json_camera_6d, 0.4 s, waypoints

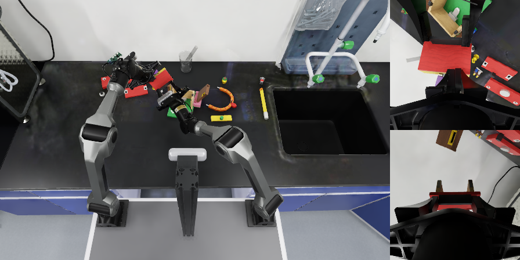R -131 -190 1077, -49 -78 39, -82 57 10, 58. L -189 -226 1049, 26 -6 96, -77 59 25, 0. Camera 1038, 2 -50 -87
{"right": {"position": [-0.131, -0.190, 1.077], "rotation": [0.302, 0.271, 0.914, -0.819, 0.565, 0.103], "gripper": 0.058}, "left": {"position": [-0.189, -0.226, 1.049], "rotation": [0.579, 0.808, -0.109, -0.772, 0.586, 0.248], "gripper": 0.000}}

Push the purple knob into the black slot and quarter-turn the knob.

{"right": {"position": [-0.137, -0.190, 1.071], "rotation": [0.314, 0.207, 0.926, -0.790, 0.598, 0.134], "gripper": 0.017}, "left": {"position": [-0.193, -0.237, 1.043], "rotation": [0.578, 0.814, -0.050, -0.778, 0.569, 0.268], "gripper": 0.000}}
